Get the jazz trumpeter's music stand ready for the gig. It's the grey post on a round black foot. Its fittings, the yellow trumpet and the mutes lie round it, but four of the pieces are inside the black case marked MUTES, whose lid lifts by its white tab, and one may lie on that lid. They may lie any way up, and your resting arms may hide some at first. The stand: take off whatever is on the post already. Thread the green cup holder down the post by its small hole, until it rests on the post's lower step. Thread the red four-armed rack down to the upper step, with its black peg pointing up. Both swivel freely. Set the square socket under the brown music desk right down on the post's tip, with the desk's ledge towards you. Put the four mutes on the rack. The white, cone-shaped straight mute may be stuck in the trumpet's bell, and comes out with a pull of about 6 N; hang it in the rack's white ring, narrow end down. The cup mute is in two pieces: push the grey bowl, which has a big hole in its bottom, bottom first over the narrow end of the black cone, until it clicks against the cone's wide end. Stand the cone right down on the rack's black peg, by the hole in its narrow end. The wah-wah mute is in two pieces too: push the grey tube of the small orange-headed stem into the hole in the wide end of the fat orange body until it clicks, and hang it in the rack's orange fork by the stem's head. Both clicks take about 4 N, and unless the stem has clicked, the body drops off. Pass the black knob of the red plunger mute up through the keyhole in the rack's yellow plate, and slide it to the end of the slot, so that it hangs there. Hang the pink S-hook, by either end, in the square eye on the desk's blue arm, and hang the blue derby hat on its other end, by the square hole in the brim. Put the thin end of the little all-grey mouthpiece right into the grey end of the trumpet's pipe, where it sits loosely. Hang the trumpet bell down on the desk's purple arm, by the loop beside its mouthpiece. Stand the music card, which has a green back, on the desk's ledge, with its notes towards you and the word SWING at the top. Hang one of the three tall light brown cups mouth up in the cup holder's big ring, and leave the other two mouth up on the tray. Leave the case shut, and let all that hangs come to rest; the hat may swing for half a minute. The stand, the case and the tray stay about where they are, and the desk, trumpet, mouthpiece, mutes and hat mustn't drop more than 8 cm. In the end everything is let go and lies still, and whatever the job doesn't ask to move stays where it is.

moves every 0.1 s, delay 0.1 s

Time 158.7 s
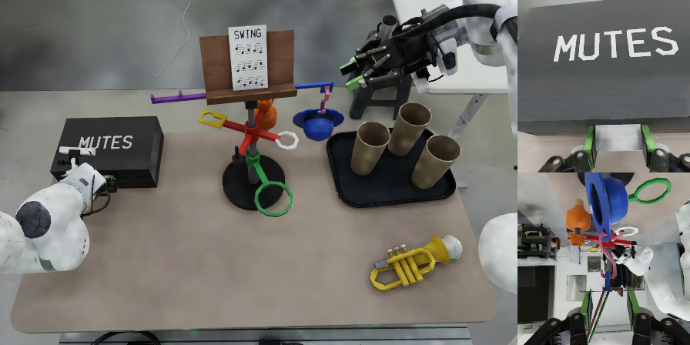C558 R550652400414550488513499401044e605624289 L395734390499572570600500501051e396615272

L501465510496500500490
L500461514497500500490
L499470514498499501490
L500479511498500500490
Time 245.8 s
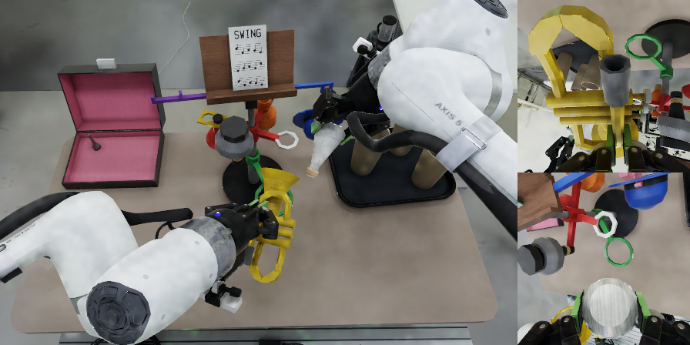C558 R536655364458590512590543494061e602611243 L504657328542563565409525534012e377617223

R488505514517495492490 L475491510486489495490
R488505515517495493490 L476492510486489495490
R488506516516495493490 L477494511487489496490
R488506516516495492490 L477494511487488496490
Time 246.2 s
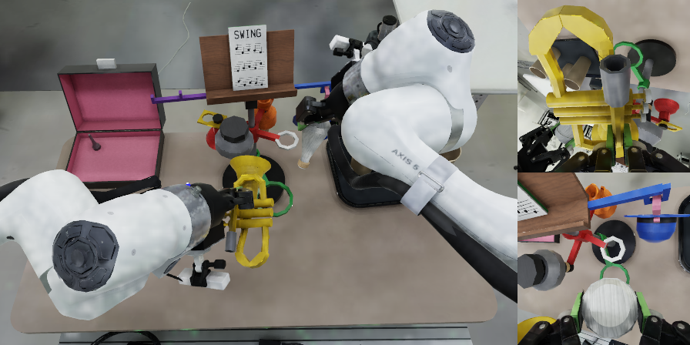C558 R531657370466589532594532511061e601612240 L492653333536573558408537511012e374617224

R487505515516495492490 L477494511486488496490
R487505516517495492490 L476494511486489496490
R489505516516495493490 L476495512487489495490
R489505516515496493490 L477496512487488496490
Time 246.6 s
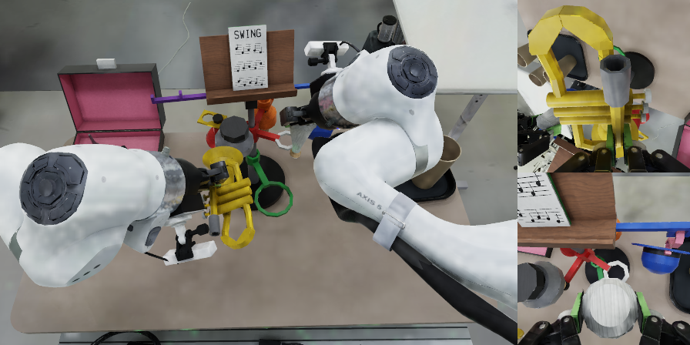C558 R525659376473582550595517525061e599612240 L482651337532581549411543486012e373617225

R491504515513497494490 L477497511487488496490
R491504513512497494490 L477496512486488496490
R494504511509498496490 L476497512487488495490
R496503511507499497490 L476498513487489495490
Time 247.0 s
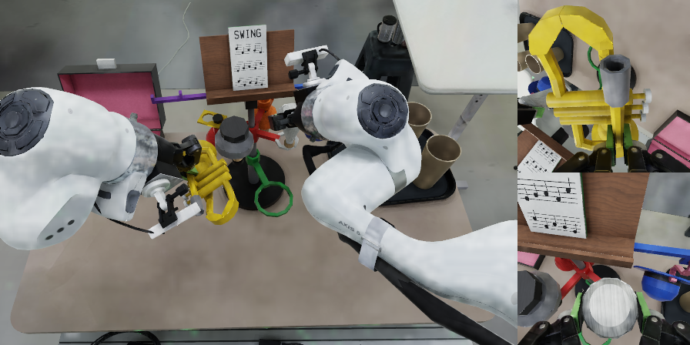C558 R520660381476574563595503532061e597612241 L471650342529588538419544461012e375616227

R498504511504499498490 L476500513487490492490
R500505511 L475500514487491490490
R501506510 L474502515489492488490
R501504510 L475502514489493488490
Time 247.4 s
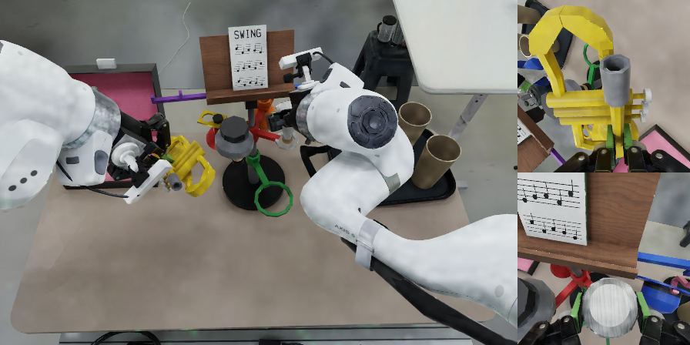C558 R520662385477571567594499534061e596612243 L460650347536590526433544441012e375616230

R500504509 L475504514489493488490
R500503509 L475505515489492488490
R500502506 L477506516489491488490
R500501503 L478508516489492488490
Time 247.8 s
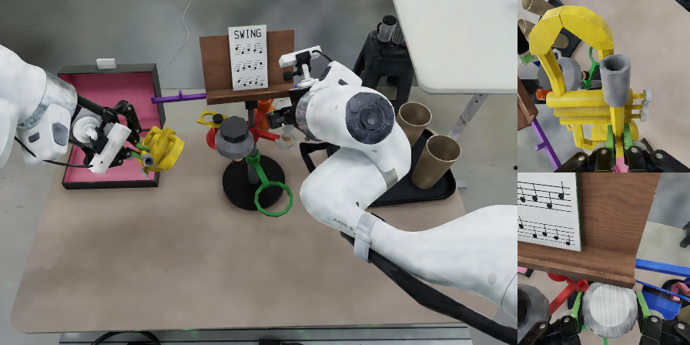C558 R520664387477571567594499534061e596612246 L449651353550585517450544426012e372616231

L479508516489492489490
L480509517489491488490
R501500502 L482511518489490488490
L482513519490491488490
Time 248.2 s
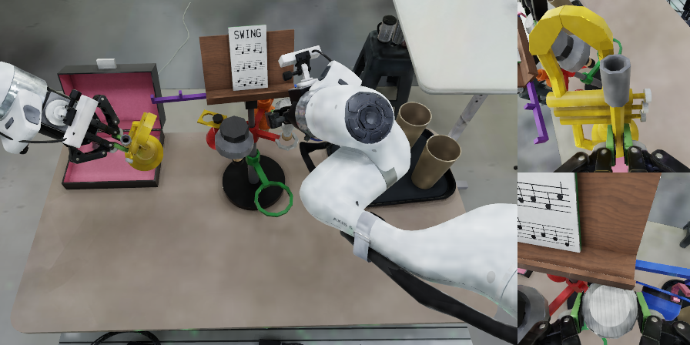C558 R520664388477571567594499533061e595612246 L440655360562578512469538413012e372616235

L485516520490491488490
L487517521491490488490
L490519522491489488490
L492520523492489488490
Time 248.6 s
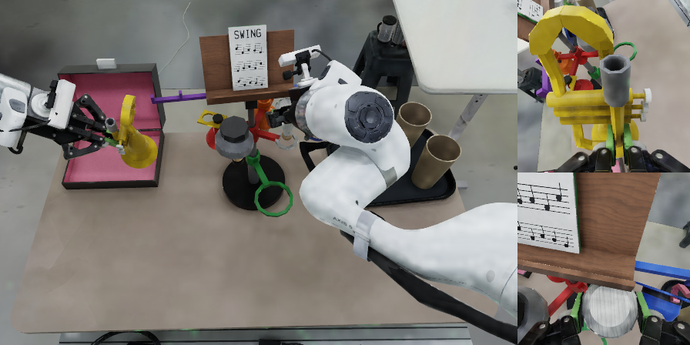C558 R520664388477571567594499533061e595612247 L433661368573567512489528405012e373615240

L496522524492490489490
L500521523494491491490
L502513515497494495490e501500512
L504510512498495496490e499500509
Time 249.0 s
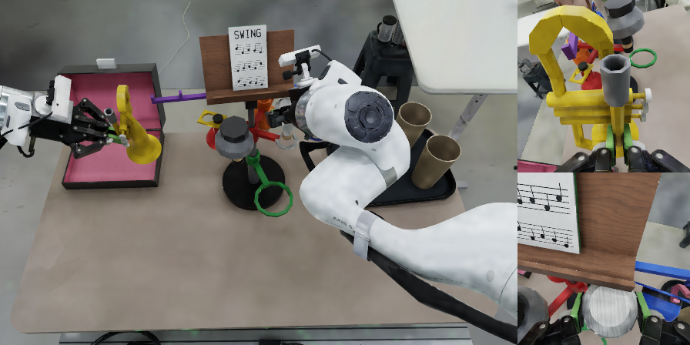C558 R519664388477571567594499533061e595612247 L431670377580557516507518402012e375614247

L505509511498496496490
L506512512498496496490
L505508509499497498490
L505503504
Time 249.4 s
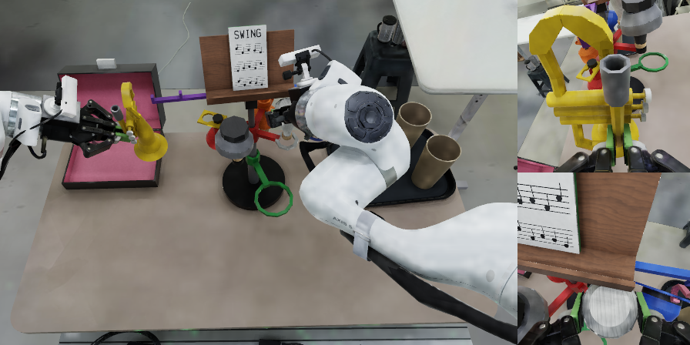C558 R519664388477571567594499533061e595612247 L433673381582554520514514402012e376614250

L506501502
L509501502
L508501503
L507502502
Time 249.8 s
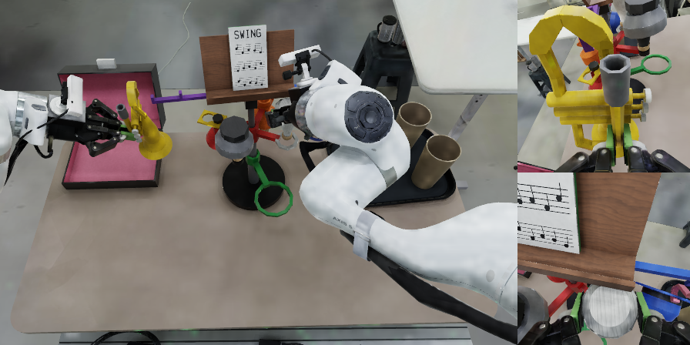C558 R520664388477571567594499533061e595612247 L436674382582553520514515402012e377614251

L507501502
L505501502
L502502502
hold
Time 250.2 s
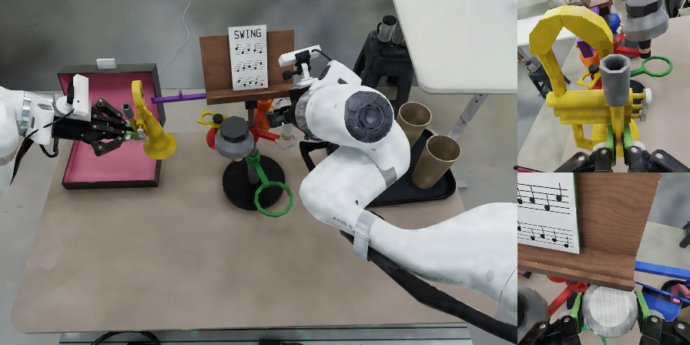C558 R520664388477571567594499533061e595612247 L438674382582553520514515402012e378613252

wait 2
R500508499 L507502502499500499490
R501516498500500501490 L515502502
R500523498 L520502503
R501523499 L519501505
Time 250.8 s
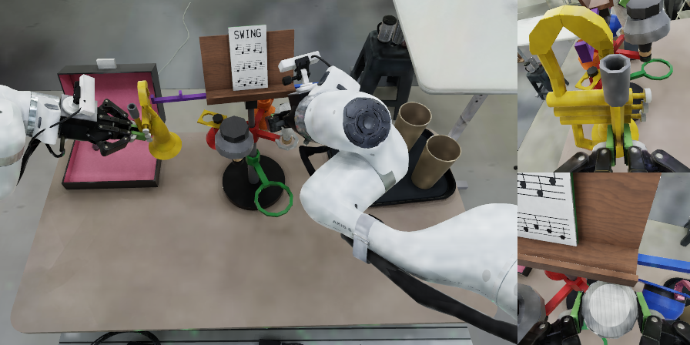C558 R520668387477571566594500533061e595612247 L442674383583553519514514402012e379613253

R500520500 L518501504
R500517500 L519501504
R500513500 L515504504501500500490
R500510500 L509508505502500501490
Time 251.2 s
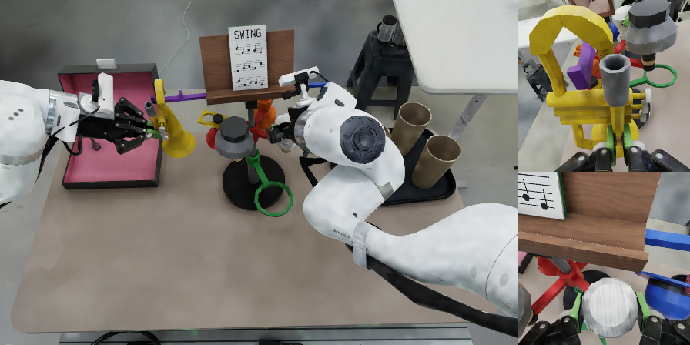C558 R520676387476571566594500533061e595612249 L450675384583553520514514402012e382613255

R501505500 L503513504503500501490
L500513502
L499509501
R500499500500500501520 L499506501
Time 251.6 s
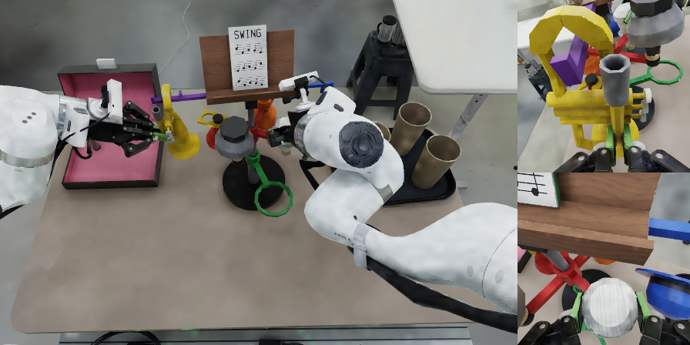C558 R520678387476571567594500533061e594612250 L451679385582553521514517402012e384612257

R500499500500500501520 L501506500
R500500499500500500520 L501505500
R500501499500500500513 L500505500
L499505500
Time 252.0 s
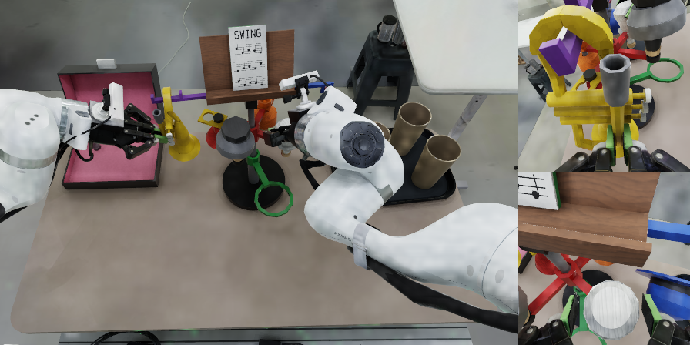C558 R520678387476571567594500533079e594612250 L451681385582553521514517402012e385612258

L500508500
L500508500
L500505500
L500502500
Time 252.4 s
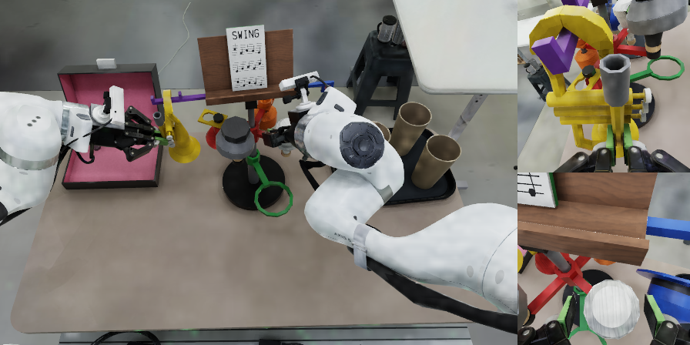C558 R520678387476571567594501533081e594612250 L451684385582553521514517402012e385612258

L500501500501500500520
L500501500501500500520
L500501499500500500520
L500501498500500500511
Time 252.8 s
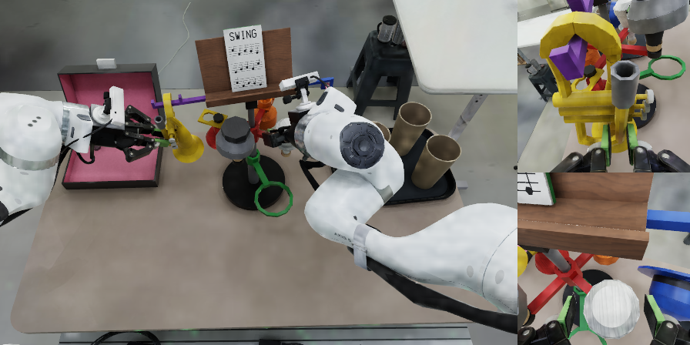C558 R520678387476571567594501533081e594612250 L451684386582553522514517403026e385612258

hold
hold
hold
hold
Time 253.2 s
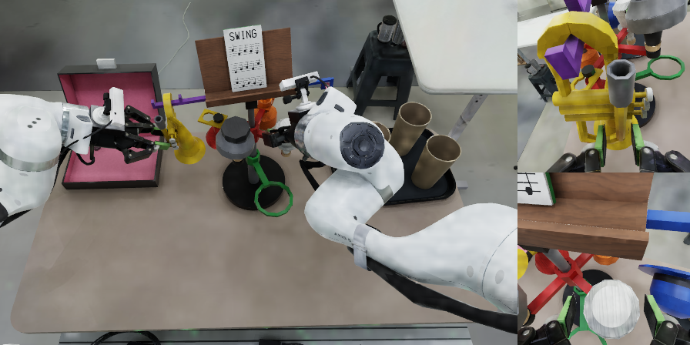C558 R520678387476571567594501533081e594612250 L451684385582552522514517403032e385612258

hold
hold
hold
hold
hold
